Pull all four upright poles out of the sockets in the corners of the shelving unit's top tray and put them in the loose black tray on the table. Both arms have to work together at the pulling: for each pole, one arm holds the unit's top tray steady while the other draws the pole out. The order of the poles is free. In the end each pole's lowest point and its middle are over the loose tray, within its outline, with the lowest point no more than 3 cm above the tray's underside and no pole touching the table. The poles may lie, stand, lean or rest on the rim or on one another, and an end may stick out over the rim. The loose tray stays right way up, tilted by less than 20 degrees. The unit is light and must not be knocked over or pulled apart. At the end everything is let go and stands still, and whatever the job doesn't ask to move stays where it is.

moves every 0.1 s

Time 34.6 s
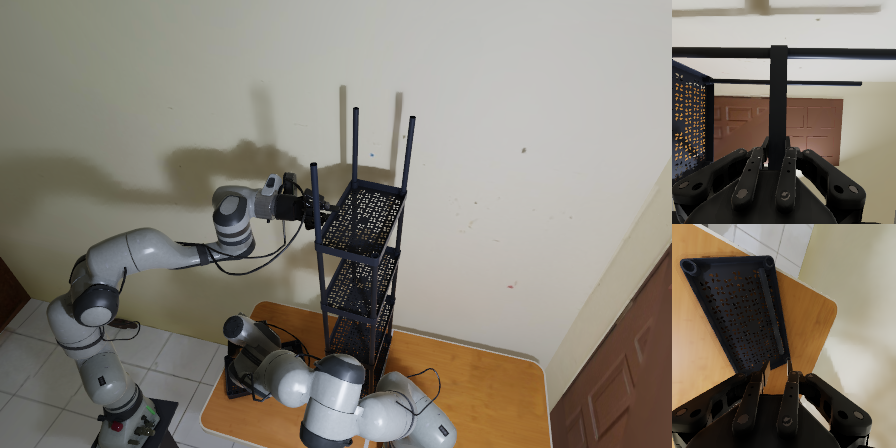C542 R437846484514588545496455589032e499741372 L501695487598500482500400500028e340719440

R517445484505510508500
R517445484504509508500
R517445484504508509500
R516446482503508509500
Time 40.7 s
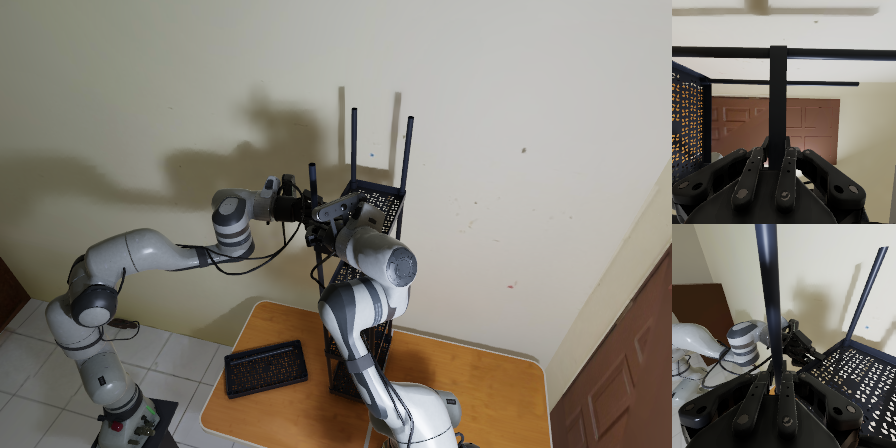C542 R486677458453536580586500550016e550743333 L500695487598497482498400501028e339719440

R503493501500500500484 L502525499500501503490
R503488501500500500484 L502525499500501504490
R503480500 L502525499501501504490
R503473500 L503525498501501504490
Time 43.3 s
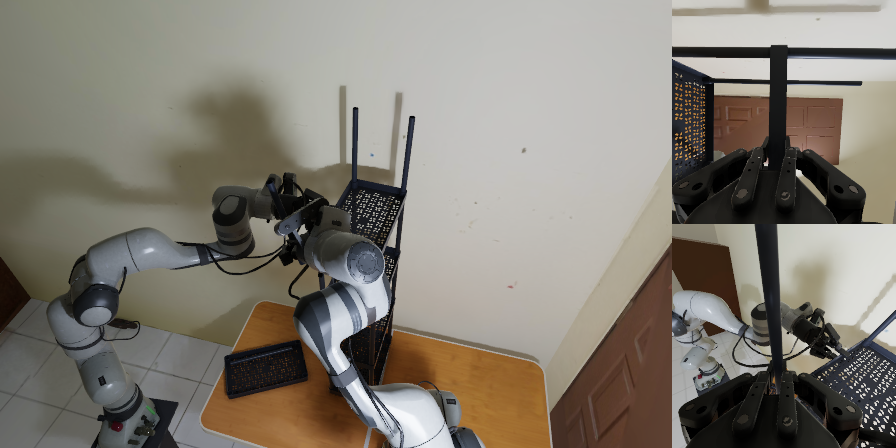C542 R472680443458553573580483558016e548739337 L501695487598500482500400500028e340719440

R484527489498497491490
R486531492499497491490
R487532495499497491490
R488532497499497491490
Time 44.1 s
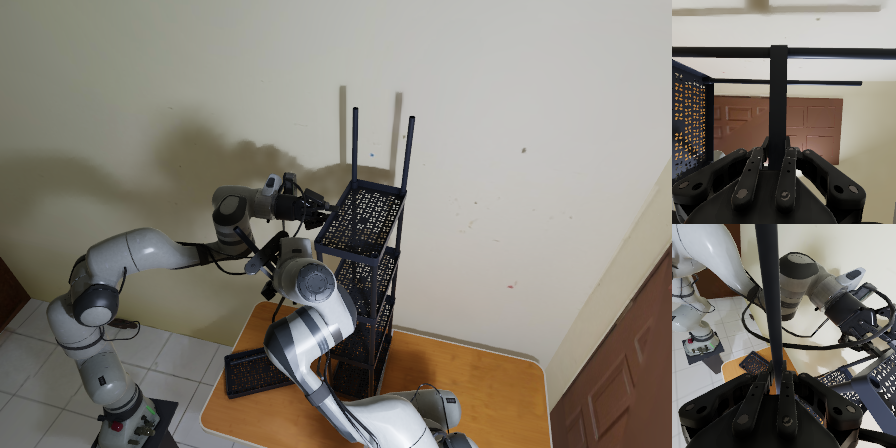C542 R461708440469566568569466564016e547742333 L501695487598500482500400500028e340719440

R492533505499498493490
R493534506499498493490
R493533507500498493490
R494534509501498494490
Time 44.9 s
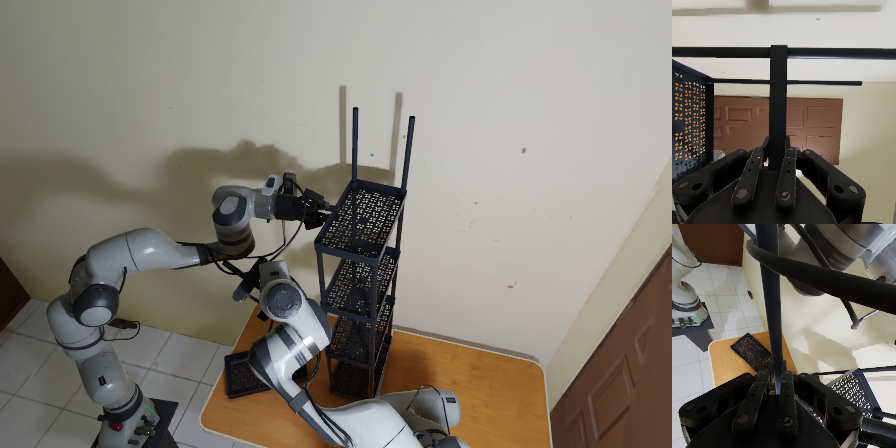C542 R455736446480573565557454568016e546745331 L501695487598500482500400500028e340719440

R494533510499498494490
R494533510499498494490
R494533510500498493490
R494533510500498493490
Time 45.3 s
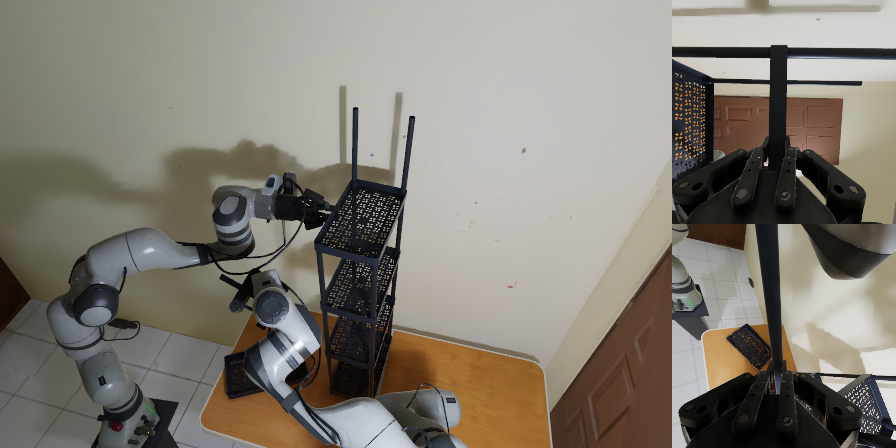C542 R452751450486576564550450571016e544744332 L501695487598500482500400500028e340719440

R493533509499498494490e497495505
R493532510499498494490e497493507
R494533510499498493490
R494534509499498493490
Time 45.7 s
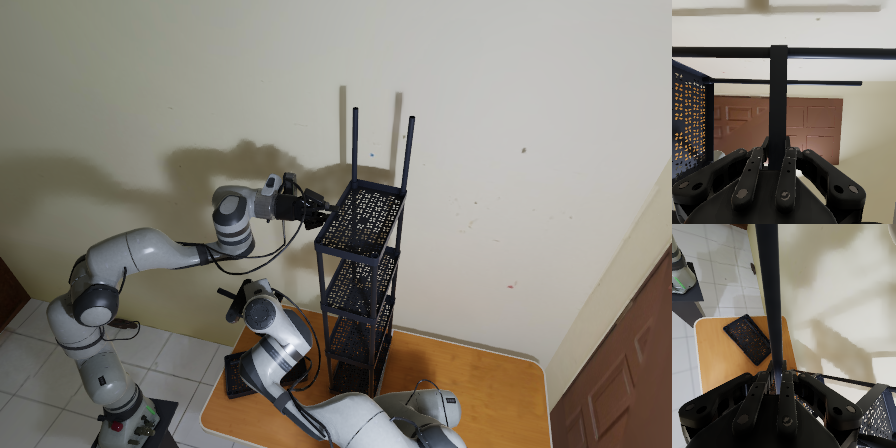C542 R450765454492578562543447573016e542742335 L501695487598500482500400500028e340719440

R493533510499498494490
R493533511499497494490
R494533510499497494490
R494533510498498493490
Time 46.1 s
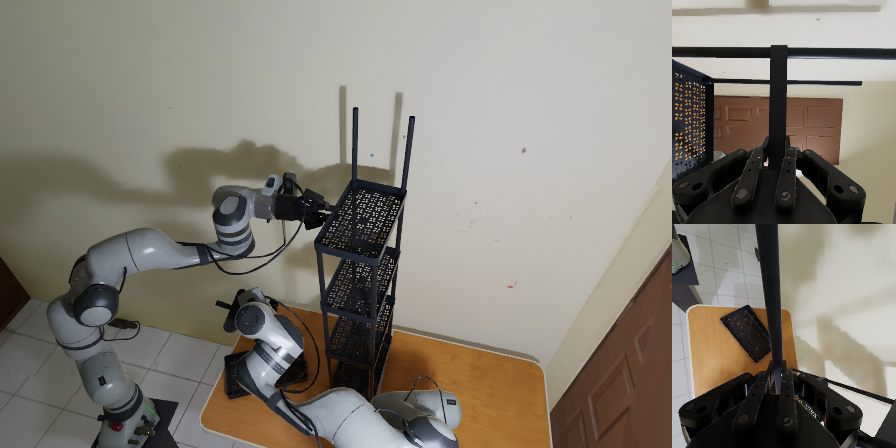C542 R447779457497580560535445576016e537740338 L501695487598500482500400500028e340719440

R494533510498498493490
R493533512498498493490
R493533511498498494490
R494533510498498494490
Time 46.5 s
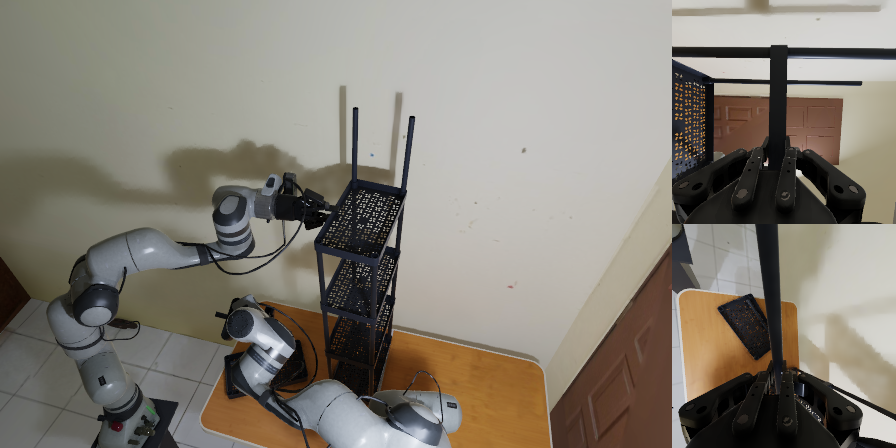C542 R444793461504582557527444579016e531737343 L501695487598500482500400500028e340719440

R494532510498497494490
R494533510498497493490
R493534511497497493490
R493533511497497494490
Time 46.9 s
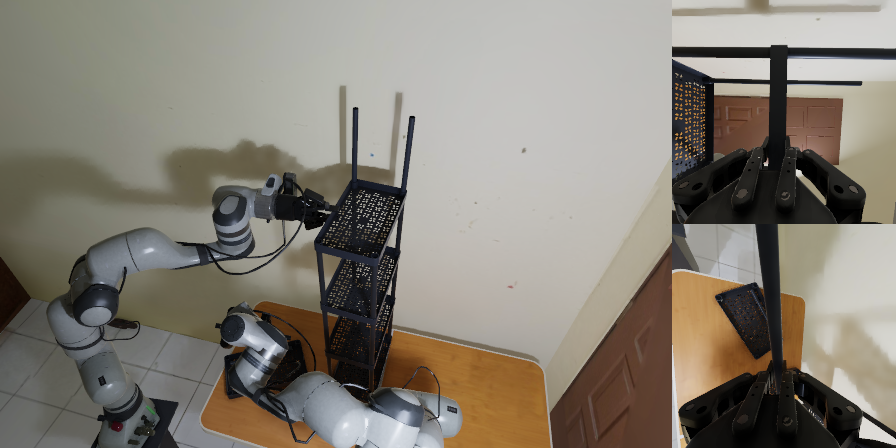C542 R442808465510584554518445582016e523735350 L501695487598500482500400500028e340719440

R493533511497497494490
R494534510497496494490
R493534509497496494490
R494533510497496494490
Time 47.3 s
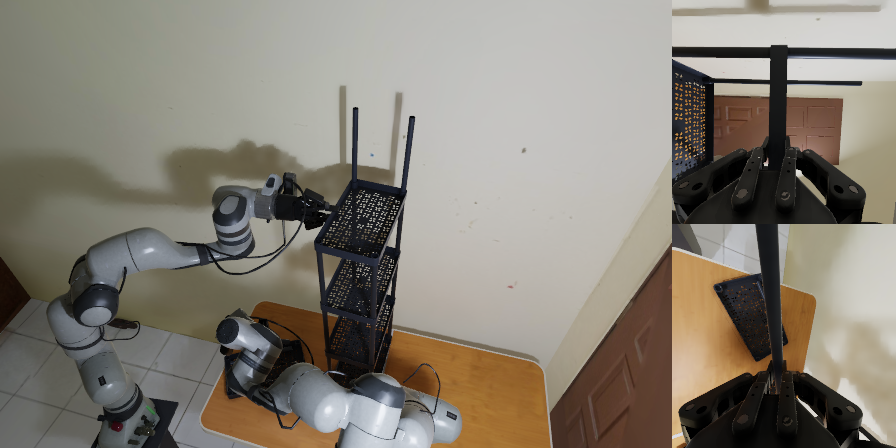C542 R440822468515585550508448585016e515734357 L501695487598500482500400500028e340719440

R494534510497496494490
R494534510497496494490
R494534510496496494490
R494534509496495494490
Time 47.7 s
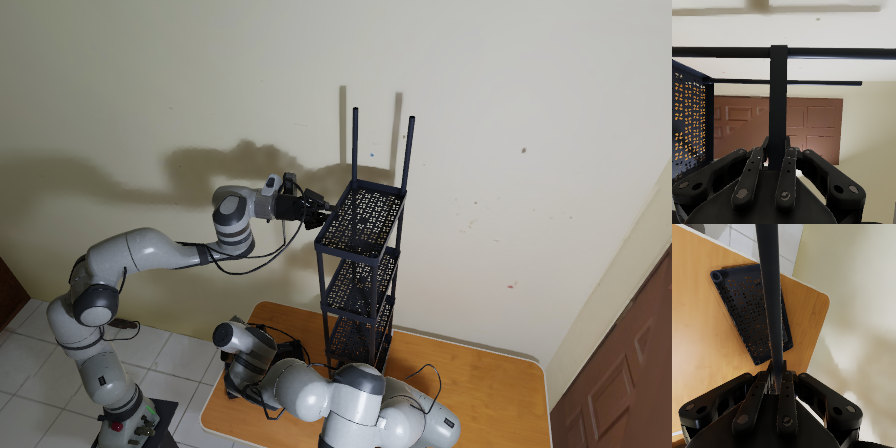C542 R437836472520586547498452588016e506737364 L501695487598500482500400500028e340719440

R494535509496495495490
R495536509497495495490
R495536509496495494490
R495535509496495494490
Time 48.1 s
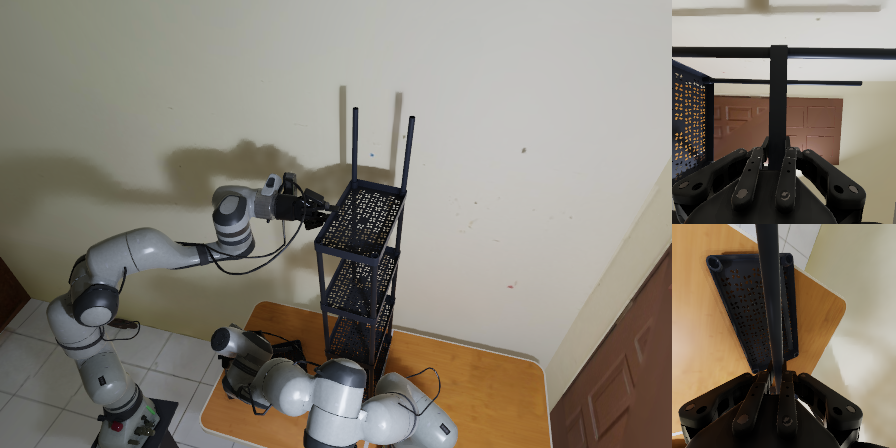C542 R435851475524587544488458590016e497742370 L501695487598500482500400500028e340719440

R497534511496496496490
R499533511497497497490
R500530509497497497490
R499522506498498497490
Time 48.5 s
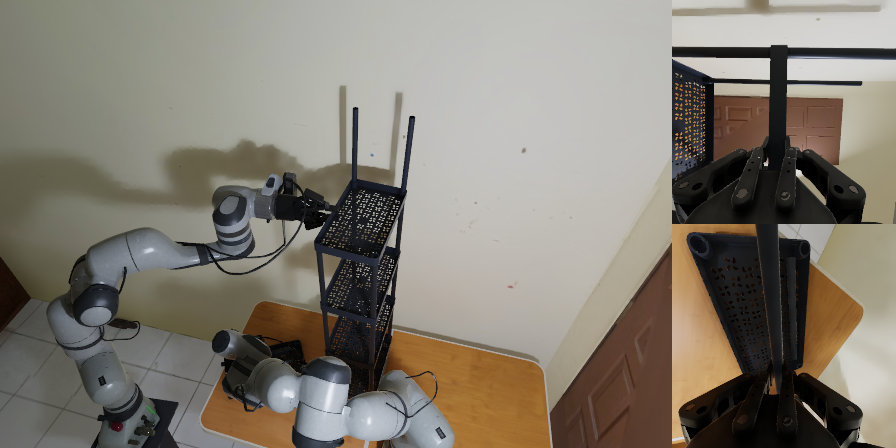C542 R435863479526587541481463591016e490749375 L501695487598500482500400500028e340719440

R500517505
R502515505499499499490
R503515506
R503512506499499499490
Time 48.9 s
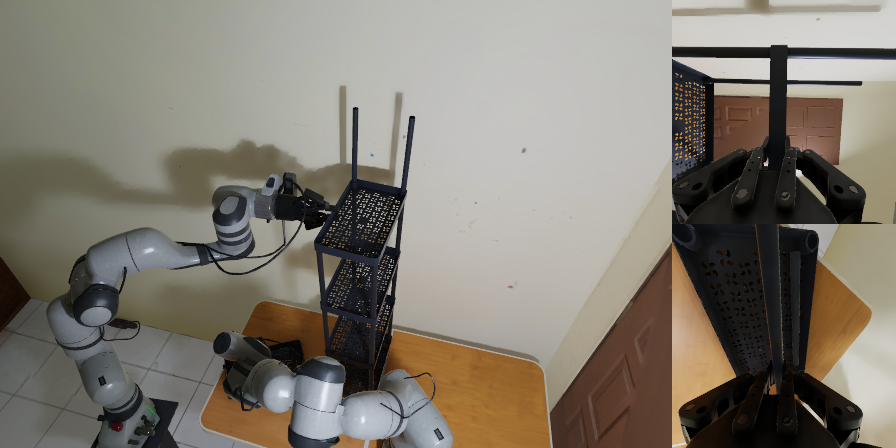C542 R435868481527587541480464591016e487752377 L501695487598500482500400500028e340719440

R502509504
R502509503
R502509503
R502509503500499499490
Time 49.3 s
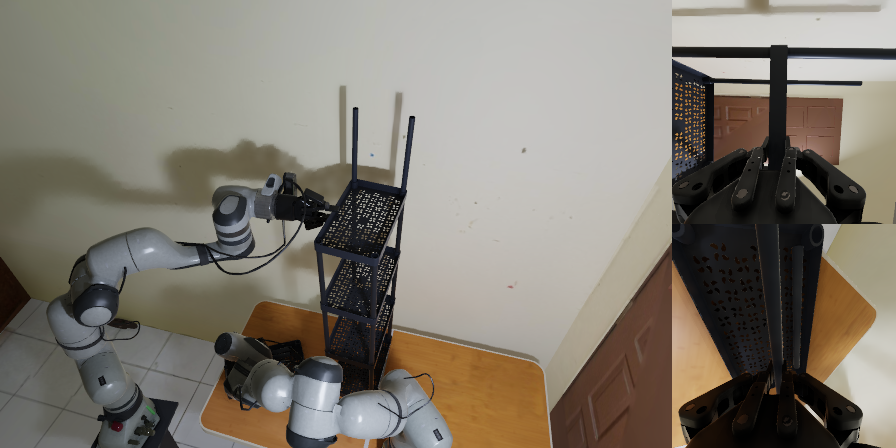C542 R436871482527587540479465591016e486753378 L501695487598500482500400500028e340719440

R502509503
R502506502
R502503502
R501501501
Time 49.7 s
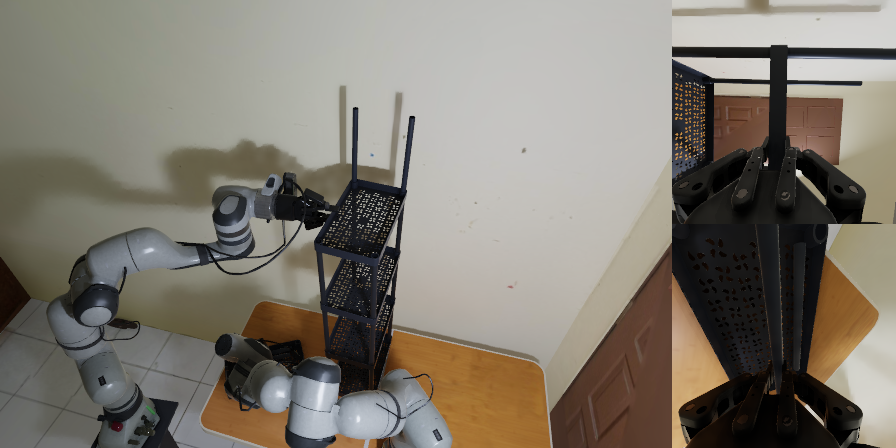C542 R436873482527587541478465591016e485755379 L501695487598500482500400500028e340719440

R501501501
R502502501
R502502501
R502502500
R502502500
R502502500
R502502501
R502502501
R502501501
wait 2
R503510504499499499490
R505517507
R504518508
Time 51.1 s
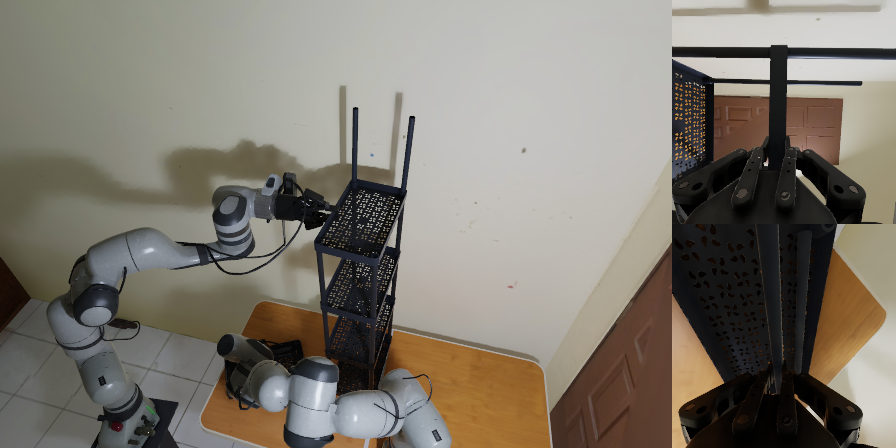C542 R437877484528587540477466591016e483756380 L501695487598500482500400500028e340719440

R502513506
R502509503
R503509504
R503509505
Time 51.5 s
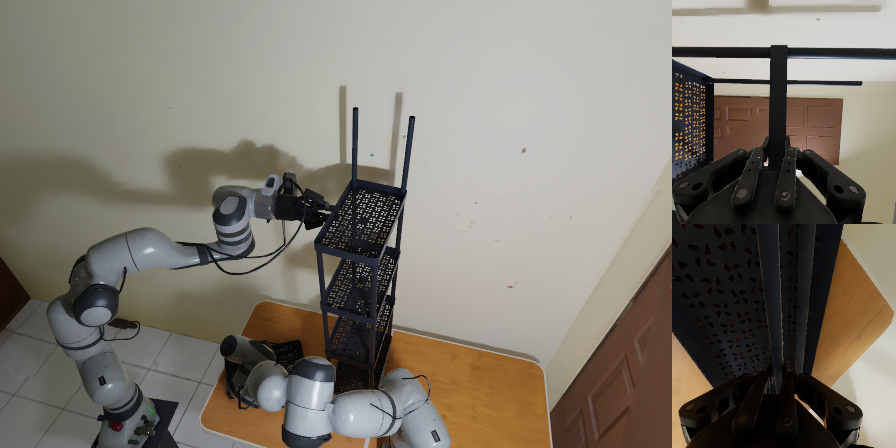C542 R438881486528587540477466591016e482759382 L501695487598500482500400500028e340719440

R501505502
R500504502
R501506503
R502508504
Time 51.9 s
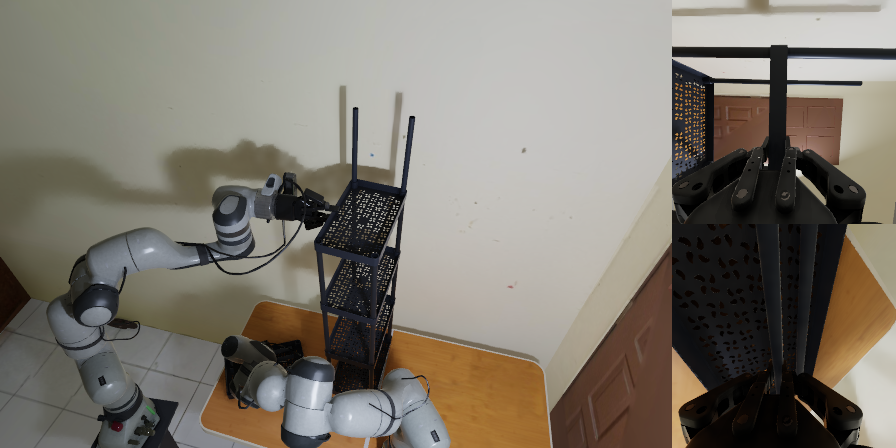C542 R439883487528587540477466591016e481760382 L501695487598500482500400500028e340719440

R502507503
R500503501
hold
hold
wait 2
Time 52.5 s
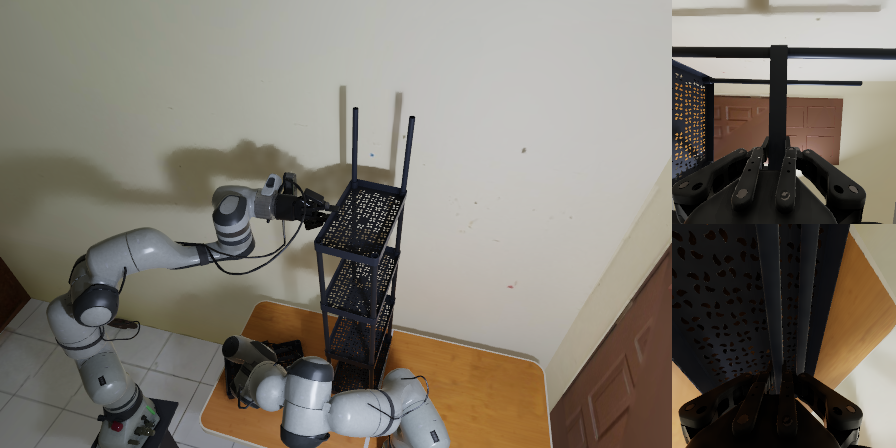C542 R439884487528587540477466591016e481761383 L501695487598500482500400500028e340719440

R501501500500499500516
R501500500500499500516
R501500500500500500516
R500499500500500500508
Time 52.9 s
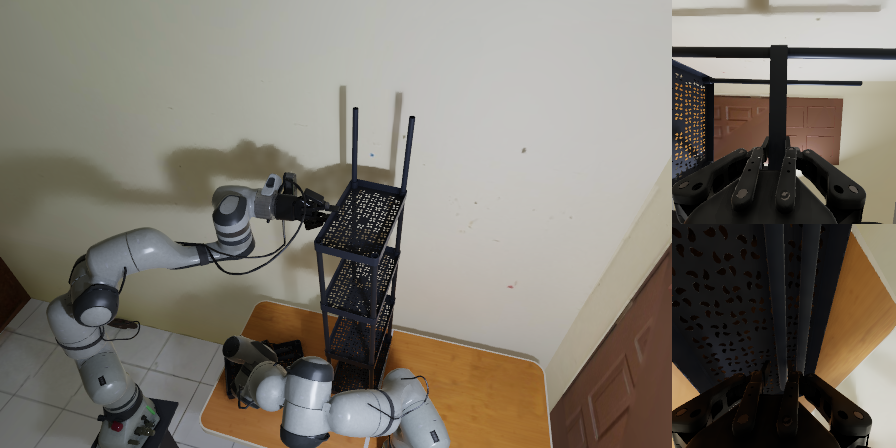C542 R439884487528587540477466591032e481760383 L501695487598500482500400500028e340719440

R498494497
R497488495
R495472488500501500500
R494460485501502501500
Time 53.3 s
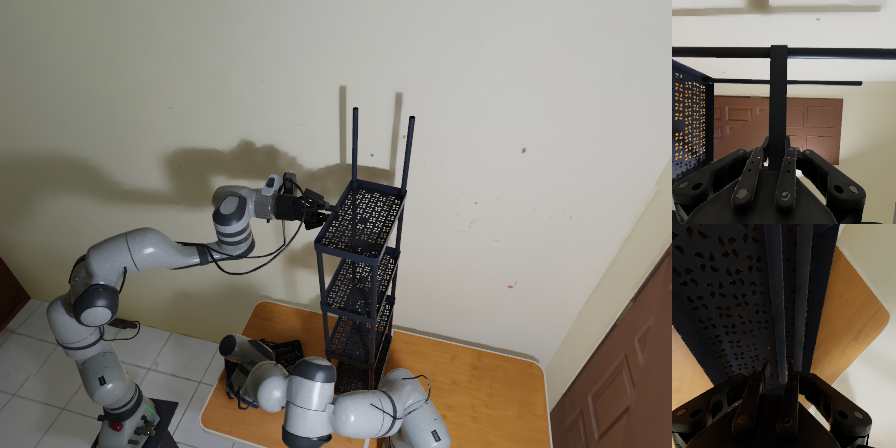C542 R436877485527588540478465591032e483757380 L501695487598500482500400500028e340719440

R496448482502503502500
R500445483502504502500
R504443486503505503500
R506442489504506505500
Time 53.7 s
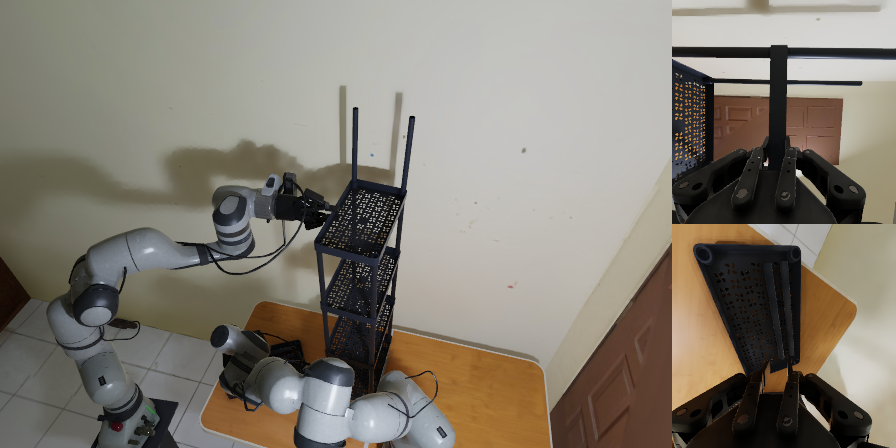C542 R435853479525588541485461591032e493746373 L501695487598500482500400500028e340719440

R509443490505507505500
R510444489505507505500
R509443488505507506500
R509443487505506506500
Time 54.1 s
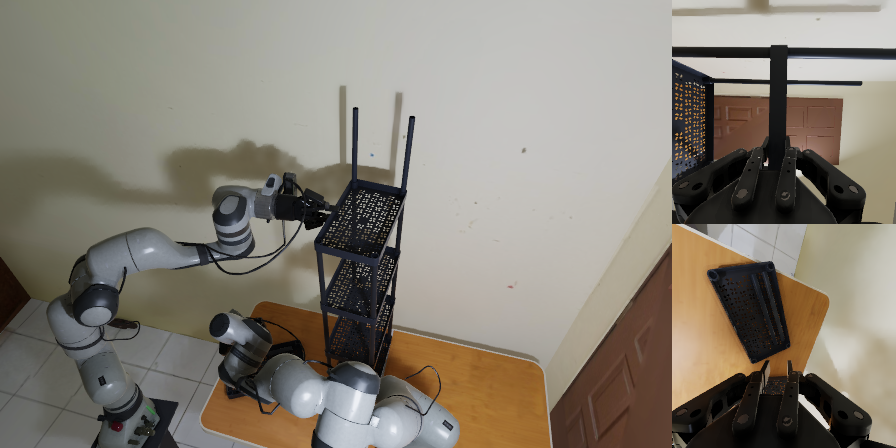C542 R437829475521587545499454589032e506737365 L501695487598500482500400500028e340719440

R509444486505506506500
R507444486505506507500
R506445484505506507500
R506445483506505507500
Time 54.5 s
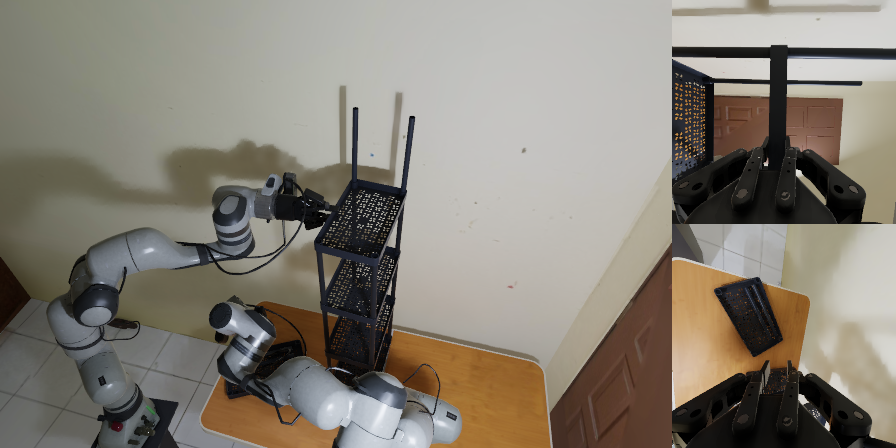C542 R439804469515585550511448585032e517734356 L501695487598500482500400500028e340719440

R504446481507505507500
R503446480506505507500
R503447480505504507500
R503446481505504508500
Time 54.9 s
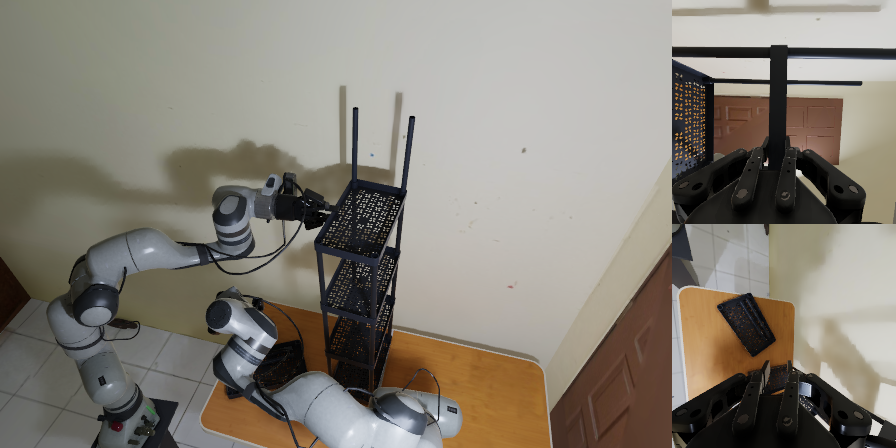C542 R439780461509581558523442578032e525736347 L501695487598500482500400500028e340719440

R506447483505504509500
R508447485504504509500
R511446489503504509500
R512445491502504509500
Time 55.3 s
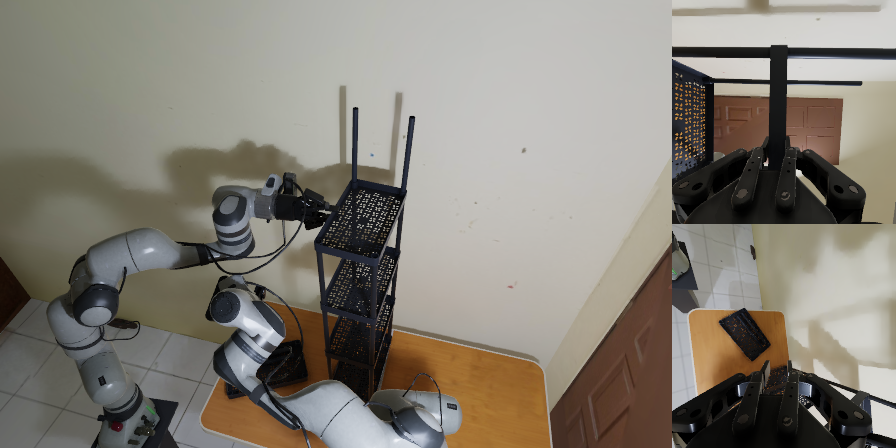C542 R442757455501578563535441573032e531738342 L501695487598500482500400500028e340719440

R514445493501504509500
R515446494501504509500
R517446496500504510500
R517447497500503510500
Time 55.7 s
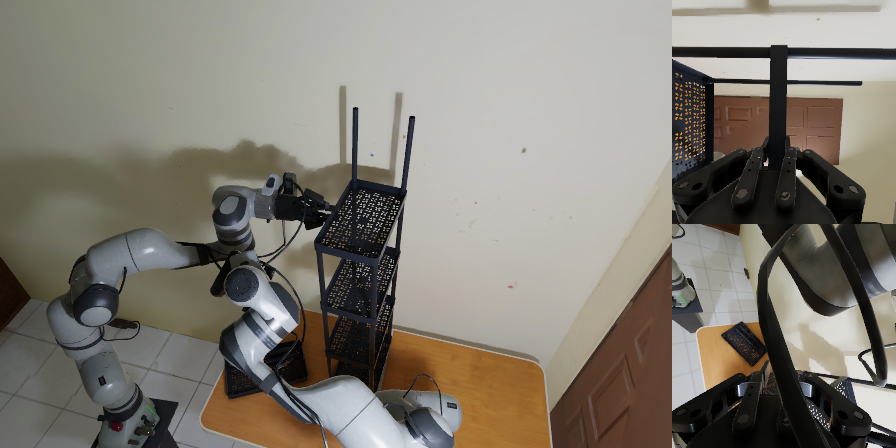C542 R448732453493576564548446569032e534736343 L501695487598500482500400500028e340719440

R518447498499503510500
R518447500499503510500
R520447502498503510500
R521447503498503510500
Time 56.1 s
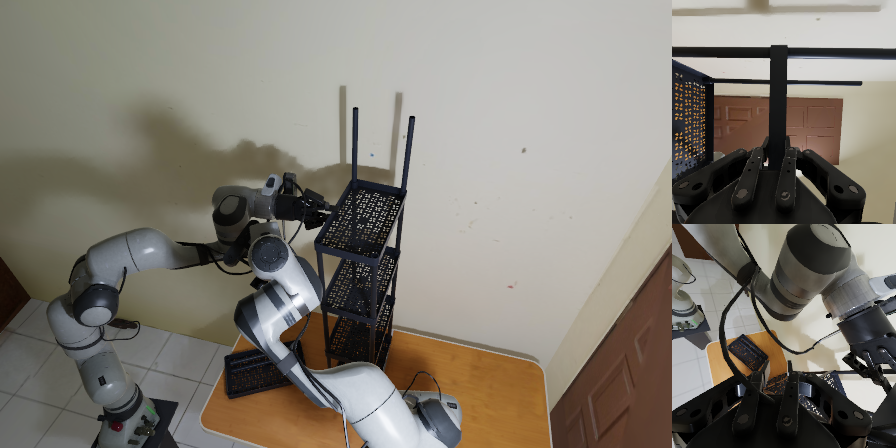C542 R456709453483575564558455568032e537732347 L501695487598500482500400500028e340719440

R522449507499504510500
R524450510499505510500
R527454514499505511500
R530456517500504512500
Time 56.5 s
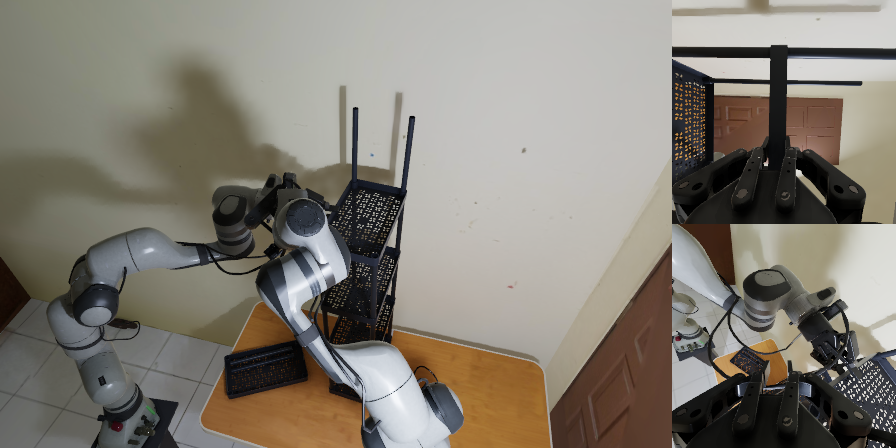C542 R467688457475571566569465563032e538727355 L501695487598500482500400500028e340719440

R532463522501505511500
R531468524501505511500
R526477525501505509500
R525483524501504508500
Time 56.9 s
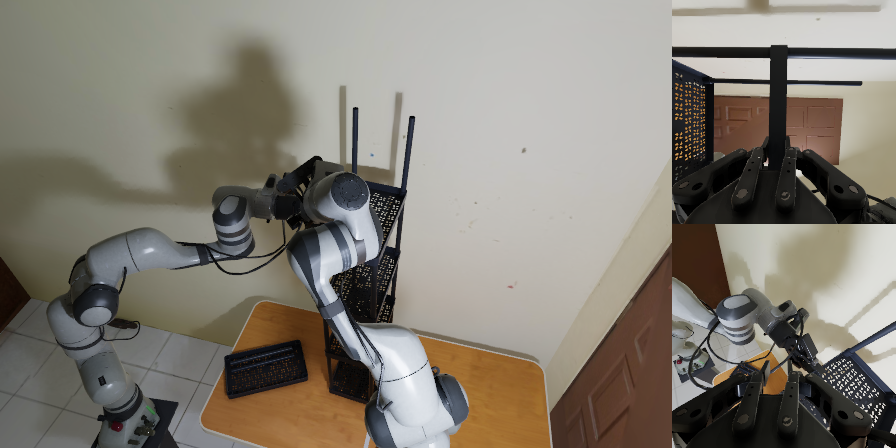C542 R479675467470566569578475558032e540724360 L501695487598500482500400500028e340719440

R522487521501504507500
R523490523502504507500
R524493526502505507500
R524494527502505507500
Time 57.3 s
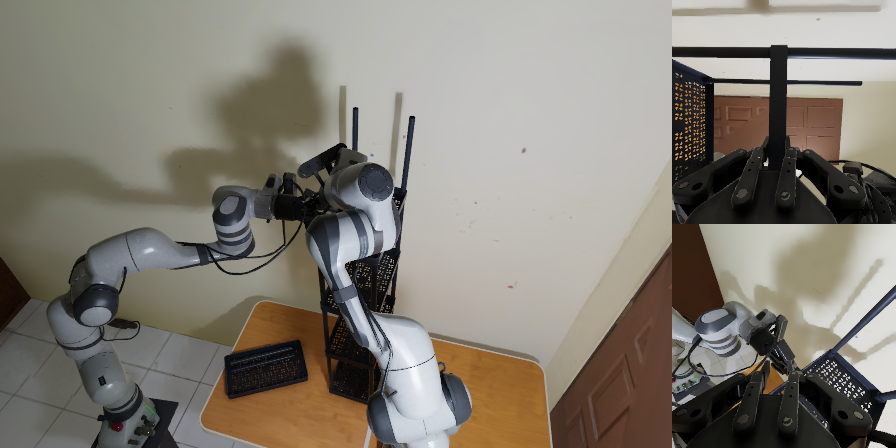C542 R489670477468560573584482552032e542723361 L501695487598500482500400500028e340719440

R524496526501504506500
R523498526501504506500
R523500528502504506500
R523501528502505506500
